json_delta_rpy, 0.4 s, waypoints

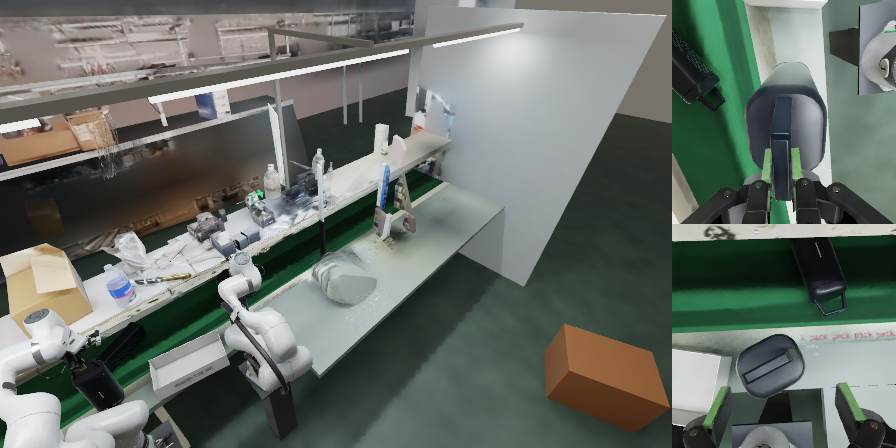R 238 -369 397, 49 -1 -87, -2 -100 0, 91. L 272 309 404, 8 2 -100, -99 12 -7, 17. Camera -933 38 1635, 58 -55 -60, -69 -72 0

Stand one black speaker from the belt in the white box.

{"left": {"position": {"x": 1.4, "y": -70.7, "z": 20.0}, "rotation": {"roll": -0.6, "pitch": 0.8, "yaw": 2.1}, "grip": 0.00}}
